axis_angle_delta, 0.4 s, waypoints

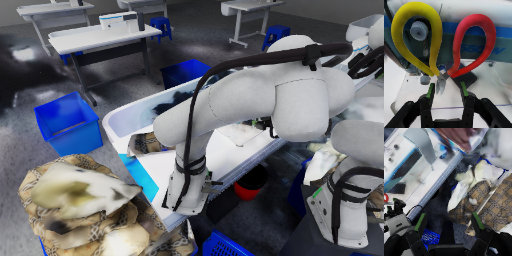R 348 -335 377, 45 0 -89, 0 -100 0, 86. L 368 3 91, 62 63 -48, 74 -66 10, 50. Camera -525 168 739, 75 15 -64, 20 -98 0

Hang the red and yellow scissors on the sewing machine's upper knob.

left position: -2.0 -2.5 -0.2; rotation: 0.34 -0.89 -0.30 0.4; gripper: 8.6
